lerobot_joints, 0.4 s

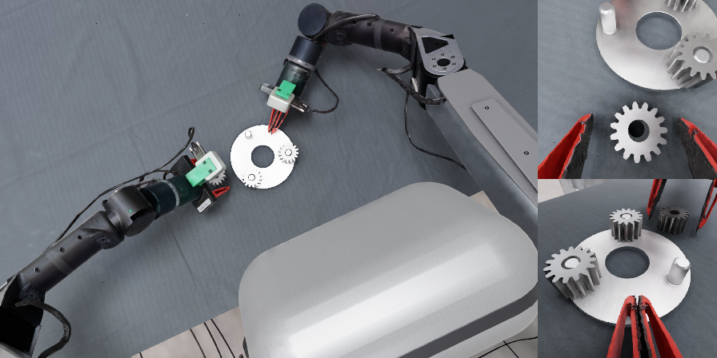R joints 11 167 -136 49 -81 -115, 397 -62 16, -55 72 -42, 79 61 2, 0. L joints -6 137 -66 29 39 9, 360 91 20, 10 -64 -77, -99 -16 0, 67. Camera 201 46 900, 12 -6 -99, -44 -90 0
{"right_j1.pos": 10.6, "right_j2.pos": 167.1, "right_j3.pos": -136.5, "right_j4.pos": 49.1, "right_j5.pos": -81.4, "right_j6.pos": -115.1, "right_grip.pos": 0, "left_j1.pos": -6.0, "left_j2.pos": 136.7, "left_j3.pos": -65.8, "left_j4.pos": 29.4, "left_j5.pos": 38.9, "left_j6.pos": 8.7, "left_grip.pos": 68}

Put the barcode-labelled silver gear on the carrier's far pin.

{"right_j1.pos": 10.5, "right_j2.pos": 166.5, "right_j3.pos": -135.8, "right_j4.pos": 48.2, "right_j5.pos": -80.7, "right_j6.pos": -114.3, "right_grip.pos": 0, "left_j1.pos": -5.5, "left_j2.pos": 137.1, "left_j3.pos": -66.5, "left_j4.pos": 29.4, "left_j5.pos": 38.7, "left_j6.pos": 9.4, "left_grip.pos": 29}
